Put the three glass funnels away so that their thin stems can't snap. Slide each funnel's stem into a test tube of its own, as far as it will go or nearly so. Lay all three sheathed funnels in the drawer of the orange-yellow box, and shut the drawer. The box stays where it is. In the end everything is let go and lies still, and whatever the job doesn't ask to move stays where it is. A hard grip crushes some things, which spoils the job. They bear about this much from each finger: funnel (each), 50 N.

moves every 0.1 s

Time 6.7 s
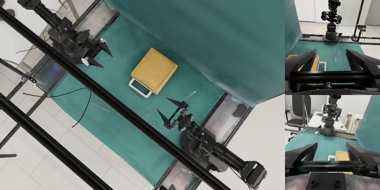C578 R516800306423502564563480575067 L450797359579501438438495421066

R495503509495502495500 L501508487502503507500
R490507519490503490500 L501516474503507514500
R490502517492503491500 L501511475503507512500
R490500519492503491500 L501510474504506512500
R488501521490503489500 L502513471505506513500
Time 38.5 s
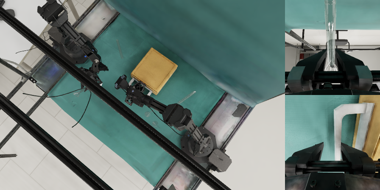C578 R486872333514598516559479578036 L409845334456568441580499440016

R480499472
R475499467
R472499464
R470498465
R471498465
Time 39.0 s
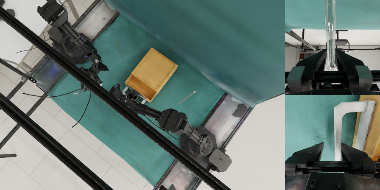C578 R477872319515598516559478578036 L409845334456568441580499440016

R471498465
R471497467
R471497467
R476497474
R480496479
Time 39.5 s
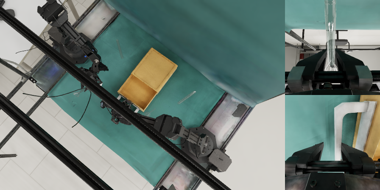C578 R467873306515598516558478578036 L409845334456568441580499440016

R487496489
R492497495
R497489502
R500481505
R500470507
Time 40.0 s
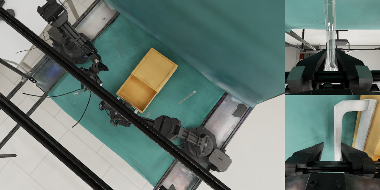C578 R467872304517597515558478578036 L409845334456568441580499440016

R499460508
R497466508500501503500
R496476508500501503500
R496483506501500503500
R496485506501500504500
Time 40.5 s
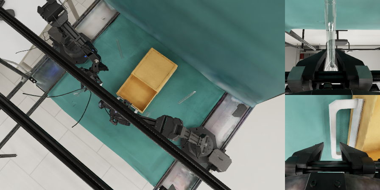C578 R467866305518597514559478578036 L409845334456568441580499440016

R496487505501499503500
R497487505501499503500
R498489504
R498492503
R498496502
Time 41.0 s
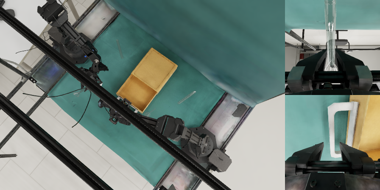C578 R466863306515598515559479578036 L409845334456568441580499440016

hold
hold
hold
R501492500499497500500
R501484500499494500500
R505472501498490501500
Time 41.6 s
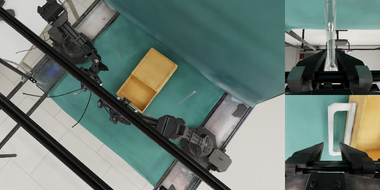C578 R467859306514598515554480582036 L409845334456568441580499440016

R509464502498488501500
R508473502498492500500
R517478503498493499500
R523479504498491499500
R528476506497491499500
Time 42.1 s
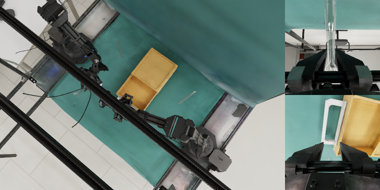C578 R472845308510598515540482590036 L409845334456568441580499440016

R534481508497491499500 L502495500
R539488508497491498500 L503490501
R540492508497491498500 L504485500
R540497507497491499500 L511479498499500500490
R541501507497491499500 L518476497500500500490
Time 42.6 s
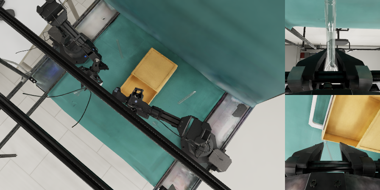C578 R488837313507599514526485595036 L410841334455568442580502440016

R541503508497491499500 L522475498
R542507508497490498500 L528476498500500500490
R542510508496490498500 L534478499
R541512507496491498500 L537480499500500501490
R541514507496491498500 L539483499500500501490
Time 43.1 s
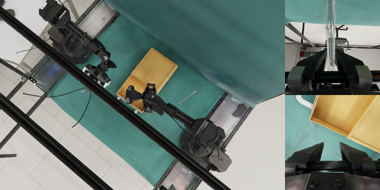C578 R506835318504599512510487599036 L423833334453567443579504439016

R541516506496491498500 L540486499500500501490
R541517506496491498500 L540487499501500501490
R541519507495491498500 L541489499
R540520507495491498500 L540490499500500501490
R540521506495491498500 L541491499
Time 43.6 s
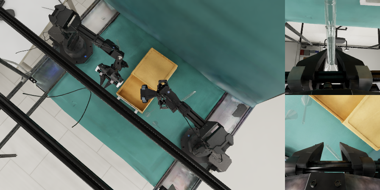C578 R523838324503599511494489599036 L439830334451567444579507439016

R539522505495491498500 L541493499500500501490
R539523505495491499500 L541495499
R539524505494492499500 L541495500501500500490
R538525505495492499500 L540498500
R538526505494491499500 L539500500500499500490
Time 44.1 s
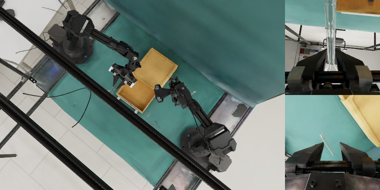C578 R540843328501600509478491597036 L456831334449566445579510439016

R537527504494491499500 L537502499
R537529504494492499500 L531505500500500500490
R536531503493492499500 L525507500
R536533502493492499500 L521507499501500500490
R535536501493491499500 L515505499
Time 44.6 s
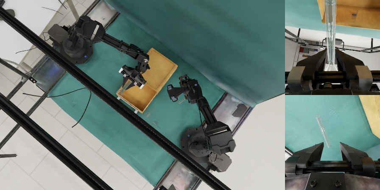C578 R556850334500600508463493593036 L467837334447565446579514440016

R533537501492491499500 L510505499
R529535500492492499500 L506502499
R519529496493495500500 L505499499
R513528495493495500500 L504495499
R511529493493495500500 L504493499
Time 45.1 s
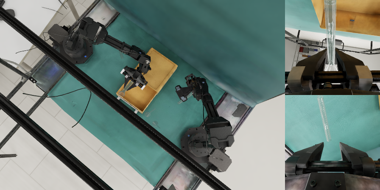C578 R567857337500600506452495587036 L469840334446565446579515440016

R510529493493495500500 L504492499
R509527492493496500500 L504492499
R507525492493496500500 L504492499
R505524491493497500500 L503493499
R503523490493498501500 L501494499
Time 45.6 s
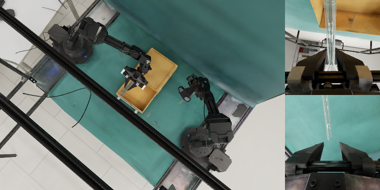C578 R571861338500600504446496584036 L469840334447565446579514440016

R502523490493498501500 L501494500
R501524490493498500500 L500495500
R501523490494498500500 L500495500
R500519489494498500500 L500496500
R499517488494499500500
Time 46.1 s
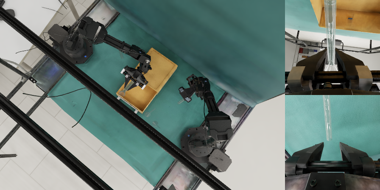C578 R571864339500600504443496582036 L470839334448566446579513440016

R499516488494500500500
R499516488494500500500
R499516488494500501500
R499512491495500500500
R500507495497501500500
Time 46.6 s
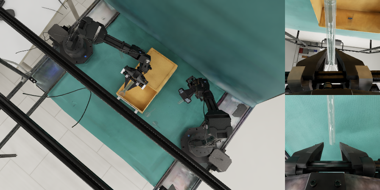C578 R571867336500600500443500582036 L470838334448566446579513440016

R500503497
R500502498
hold
hold
hold
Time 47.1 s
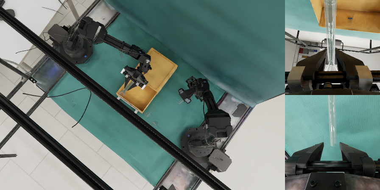C578 R571868336500600499443501582036 L470838334448566446579513440016

hold
L501513503504501498490
L503526505508501495490
L505537507512502492490
L504544507515503491490
L503548510517504491490
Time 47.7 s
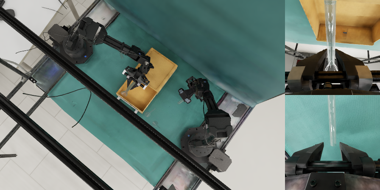C578 R571868336500600499443501582036 L474847337457579455580509441016

L505550513518504491490
L506548516519504491490
L506543515519503491490
L501532510514503494490
L497530504514503494490
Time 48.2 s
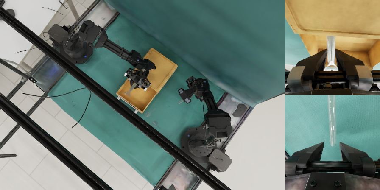C578 R571868336500600499443501582036 L478860342471592476580510440016

L495530501515503493490
L493528500513503495490
L491525498512504496490
L492523499511503497490
L492522499510502497490
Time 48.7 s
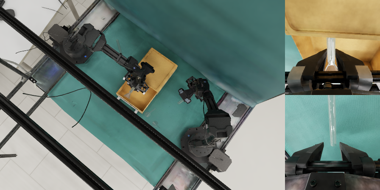C578 R571868335500600499443501582036 L478866341480598490580510440016

L491520499509502498490
L491520499509503498490
L491520499509503498490
L491519499508503498490
L491517501506502500490
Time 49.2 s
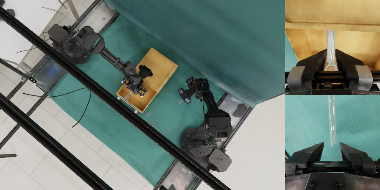C578 R571868335500600499443501582036 L477869339486599499579510440016

L493515503504501501490
L493514503503501502490
L494513503503501502490
L493513504503501502490
L493513504503501502490
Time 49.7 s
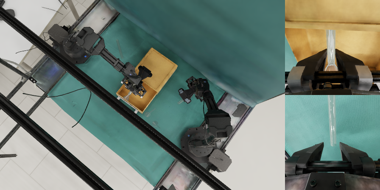C578 R571868335500600499443501582036 L476870339486599500579511440016

L495510503503501502490
L497505501
L498503499
hold
hold
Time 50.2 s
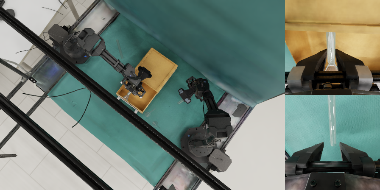C578 R571868335500600499443501582036 L475872340485599502579513440016

hold
hold
L501499500500500500514
L501499500500500499511
L501499500500500499509
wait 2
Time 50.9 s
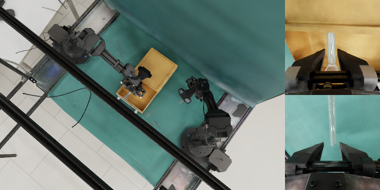C578 R571868335500600499443501582036 L475872340485599503579514440026

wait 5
L500493500
L501486500
L502478500500496499500
L504471499499492498500
L503461504499488496500
L501454511499484495500
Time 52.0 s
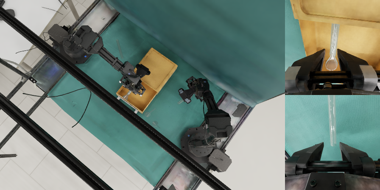C578 R571868335500600499443501582036 L474864341485599502585514448026

L496453528499482495500
L491459545500482496500
L490472550500483497500
L490484547500485497500
L489492543500487498500
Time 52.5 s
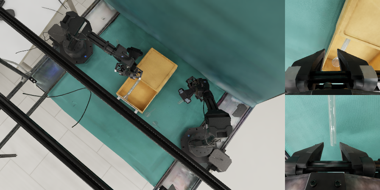C578 R571868335500600499443501582036 L470850358490600499595509471026

L493496528500492498500
L493500529500492499510
L492503533501490498510
L490504541501488498506
L494503529500491499500
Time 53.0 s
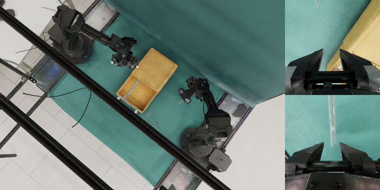C578 R571868335500600499443501582036 L467850371493600499599506485035

L494506528500491499500
L492511532501490499500
L490513539501488498500
L493510528500491499500
L493513527500491499500
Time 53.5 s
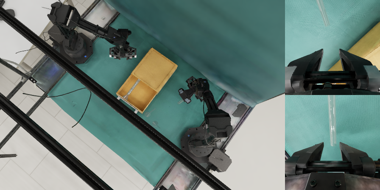C578 R571868335500600499443501582036 L464854384497600498600503499035

L492518528500490499500
L492520532500488499500
L494514523501491499500
L495515517501492500500
L495517514501492500500
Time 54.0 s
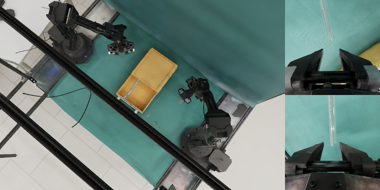C578 R571868335500600499443501582036 L461860393500600499599501513035

L496517514500492500500
L496516512500493500500
L496515510500494501500
L496515507500495502500
L496515505500496502500
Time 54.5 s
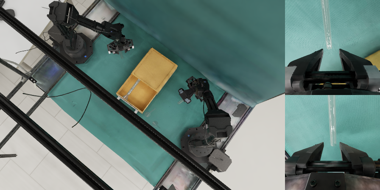C578 R571868335500600499443501582036 L461864397502600499598498522035

L497515504500496502500
L497515504500496502500
L497515504500496502500
L497511503500497502500
L496509503500498503500
